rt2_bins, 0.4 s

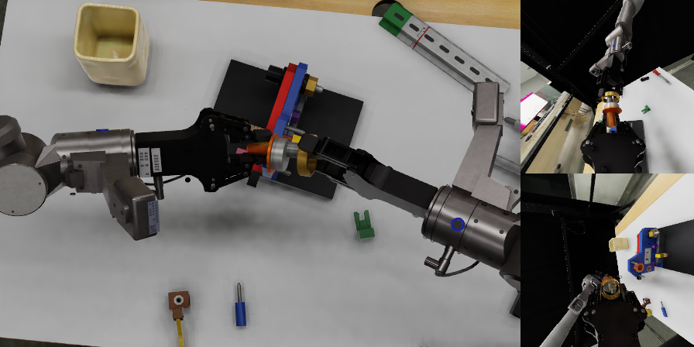R 351 -47 238, 36 88 -30, -14 -27 -95, 46. L 358 13 222, 21 -97 -15, -80 -8 -60, 18. Camera 149 -7 1087, 20 2 -98, 10 -99 0

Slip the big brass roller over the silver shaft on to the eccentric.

0 129 135 126 128 128 127 255 128 128 128 128 128 128 255
